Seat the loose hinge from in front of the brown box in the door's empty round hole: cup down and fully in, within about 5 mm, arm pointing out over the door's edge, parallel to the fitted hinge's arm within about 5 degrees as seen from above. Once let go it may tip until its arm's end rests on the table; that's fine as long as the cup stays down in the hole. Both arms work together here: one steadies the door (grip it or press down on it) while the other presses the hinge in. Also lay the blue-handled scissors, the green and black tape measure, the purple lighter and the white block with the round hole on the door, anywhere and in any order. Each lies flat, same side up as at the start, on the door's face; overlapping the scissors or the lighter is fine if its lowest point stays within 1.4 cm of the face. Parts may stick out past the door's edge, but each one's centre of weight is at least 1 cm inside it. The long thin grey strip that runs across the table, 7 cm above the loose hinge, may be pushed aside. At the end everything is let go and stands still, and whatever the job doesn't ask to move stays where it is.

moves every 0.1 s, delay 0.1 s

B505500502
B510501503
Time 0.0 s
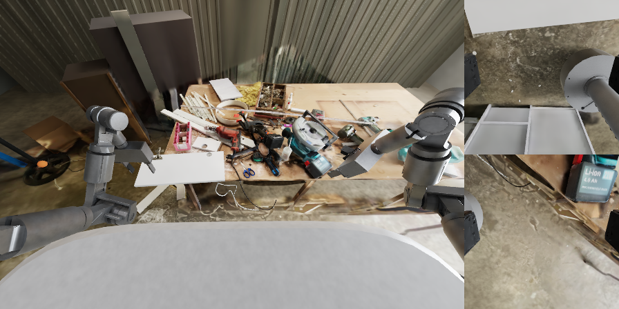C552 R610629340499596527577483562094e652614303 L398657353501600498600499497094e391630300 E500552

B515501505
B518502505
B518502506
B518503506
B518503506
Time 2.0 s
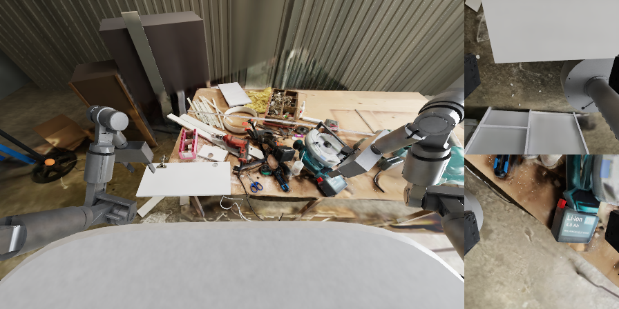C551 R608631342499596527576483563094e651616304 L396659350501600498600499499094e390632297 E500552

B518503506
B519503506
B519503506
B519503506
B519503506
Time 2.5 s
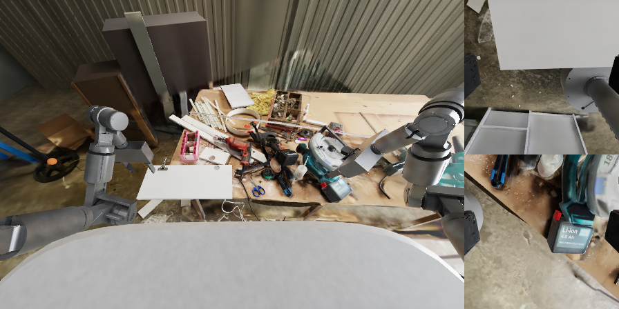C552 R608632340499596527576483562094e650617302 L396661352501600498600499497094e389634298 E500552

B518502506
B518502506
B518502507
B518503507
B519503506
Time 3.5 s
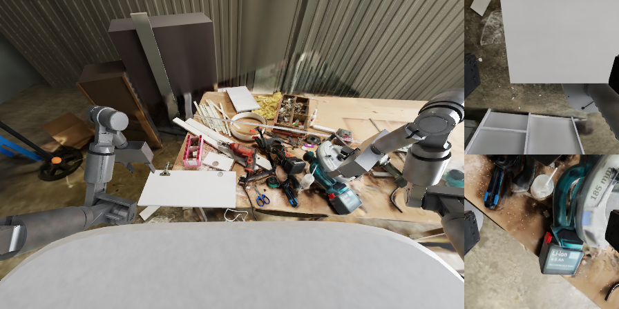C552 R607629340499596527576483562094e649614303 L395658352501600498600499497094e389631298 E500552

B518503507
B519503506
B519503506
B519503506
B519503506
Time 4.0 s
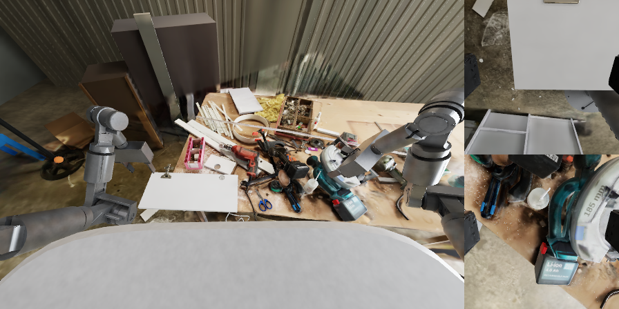C552 R606634339499596527576483563094e649619302 L394663349501600498600499498094e388636295 E500552

B518503506
B518502507
B518502507
B518502506
B519503506
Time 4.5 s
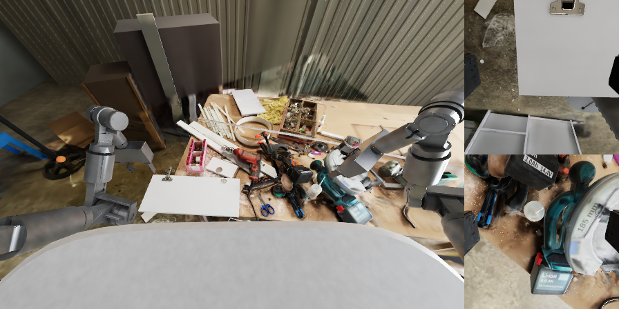C552 R608632338499596527577483562094e650617300 L396660350501600498600499497094e389633296 E500552

B519503506
B519503506
B519503506
B518502507
B518502507
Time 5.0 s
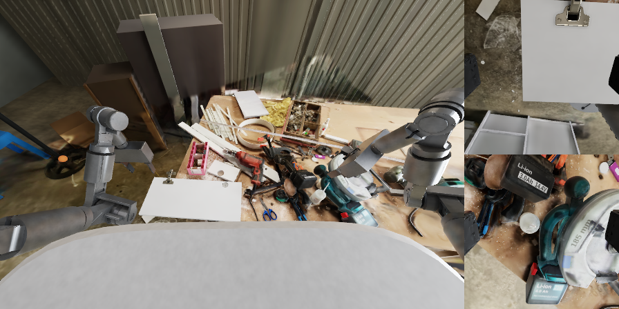C552 R607634338499596527577483562094e649619300 L395662351501600498600499497094e388635297 E500552

B518502506
B519503506
B519503506
B519503506
B519503506
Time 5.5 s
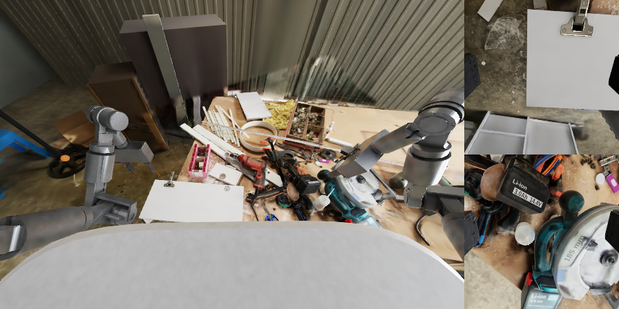C552 R602633339499596527576483563094e644618301 L390661350501600498600499498094e384634296 E500552

B518502506
B518502506
B518502506
B519503507
B519503507
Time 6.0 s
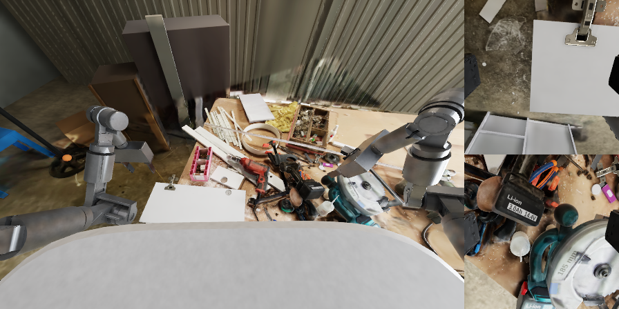C552 R609633339499596527576483563094e652618301 L398661350501600498600499498094e391634296 E500552

B519503507
B519503506
B518503506
B518502506
B518502506
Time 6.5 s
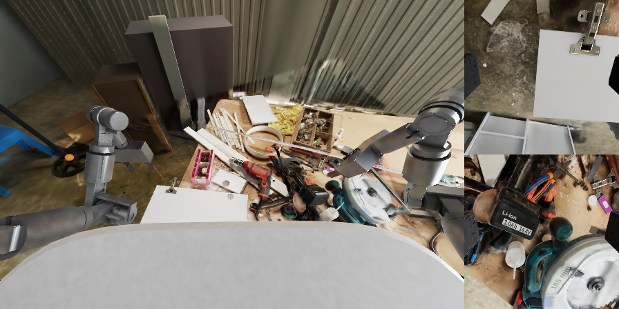C552 R607635338499596527576483562094e650620300 L396663350501600498600499497094e389636296 E500552

B519502506
B519503506
B519503506
B519503506
B514502505
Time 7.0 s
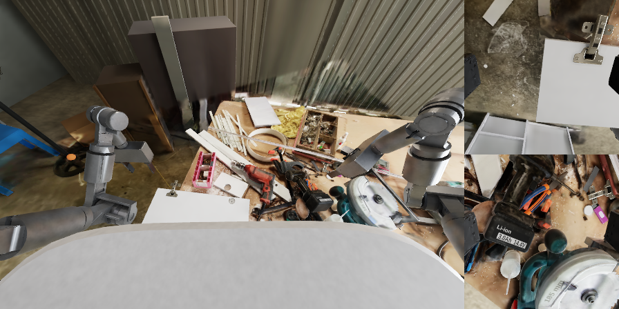C553 R604633339499596527576483563094e647618301 L393661349501600498600499498094e387634295 E500552

B509501503
hold
hold
hold
hold
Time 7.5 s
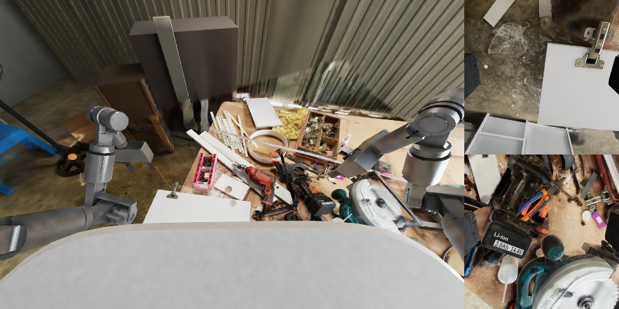C553 R602633340499596527577483562094e646618301 L391661351501600498600499498094e387634297 E500552

R505504506499505501500 L507501500500498500500
R510509511498509501500 L514501501499496500500
R516514517497514502490 L530503502498491499500
R520517521497518502490e513499491 L544505503498486499500
R521518522497518502490e512498493 L555506504497484499495
R522518522496518502492 L562507504497482498495
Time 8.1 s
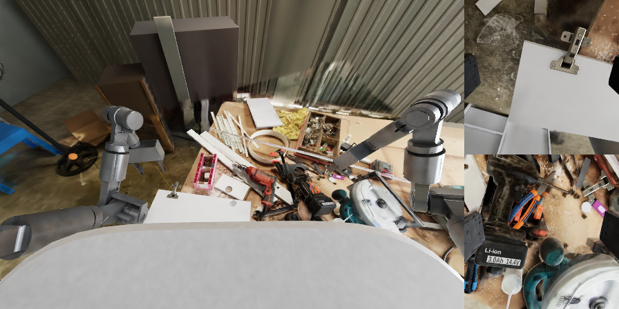C552 R612642346502597522591489540081e650620295 L411665351503600495598498518092e401635297 E500552

R522518523496519503490 L566507505497481498495e542495501
R521518523497518503492 L566507504497481498500e537493501
R520519522496518502490 L565507504497481498495
R520518522496519502491 L565507504497481498500
R521518523497519502490 L565507504497481498500e532488501
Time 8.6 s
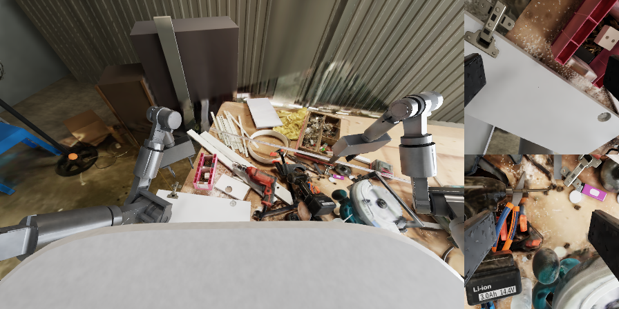C552 R626653359504599513600495502064e650619295 L450670354510599491582497557085e424631298 E500552

R521518523497518503492 L565506504497481498500e522487504
R521518523496518503490 L564507505497482499494
R520517523496518502492 L564507505497482499494
R519518523497519502490 L560508504497482498495e499484517
R519518523497520503491e485496514 L555510503497481498500e498483518
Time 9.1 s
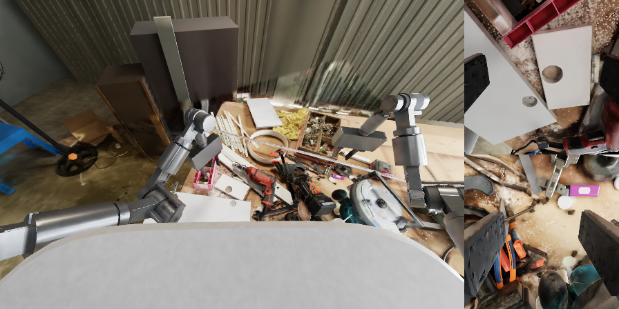C552 R636662371503600505595499470048e647618300 L482674356516598490558499581079e433624301 E500552

R518520521496521503488e483495516 L541517502498489499500
R516523519496522503490 L529524500499496500500
R513527515498512502500 L520532498
R510530513 L510540496
R505525507 L505531496e489503503
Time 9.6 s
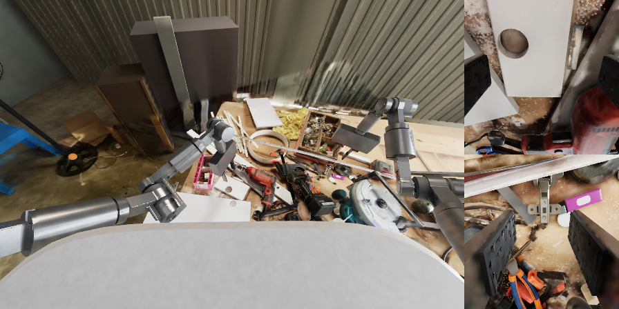C552 R644676380499600500583500445038e642615305 L496689357518598490548500588078e434620305 E500552

R501518502 L503521497e487500507
R500510500 L500510500
R500503499
hold
hold
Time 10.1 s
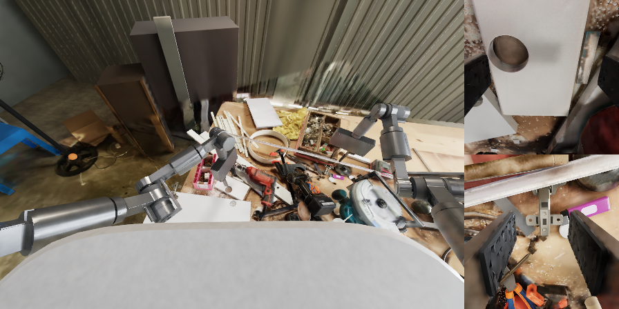C552 R644681381499600500583500444037e640617305 L496695356517598490548501588078e431621306 E500552

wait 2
R501512500 L504511501
R501525500 L507522502500499499500
R501538499500499500500 L506523501e498496505
R501546499 L504521499e497494506
R500537499 L504516498
R500526499 L502513499
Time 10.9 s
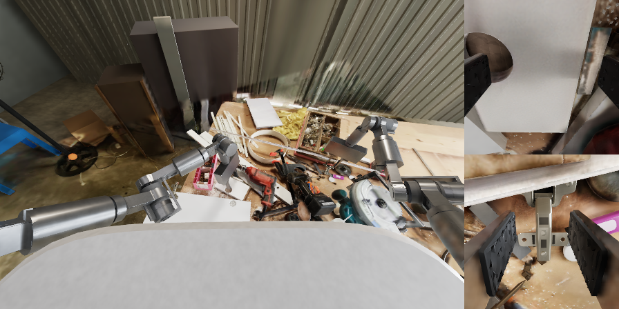C552 R645701381499600500584501445037e638620303 L499706356518598490547500588078e432619307 E500552

R500517500 L501506499
R500513500 Le495495507
R500507500500499500463 L500500500500500500460e494494508
R500501500500499500463 L500500501500501500460
R500500500500500500484 L500500501500500500460
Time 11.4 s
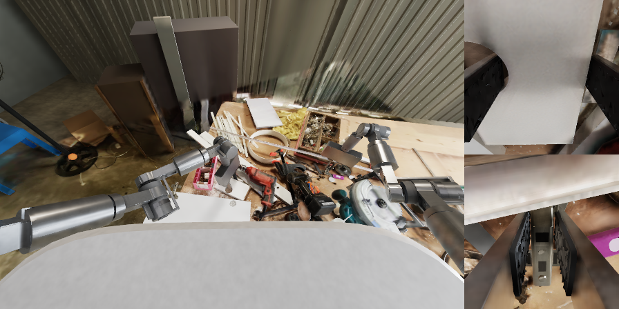C552 R645705381499600500584501446016e636621303 L500707356518598490548500588057e431618308 E500552

R500500500500500500486e495501502 L500499501500500500460
R500500500500500500486 L499500500500500500460
R499500500500501500486 L500500500500500500460
hold
hold
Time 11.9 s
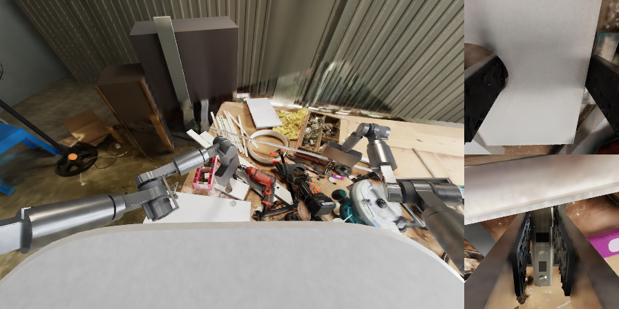C552 R645705381500600500584500446016e636622303 L500707356518598490548500588057e431618308 E500552

hold
hold
R498497494 L500488500
R495495488 L500476500
R494487484 L495470492
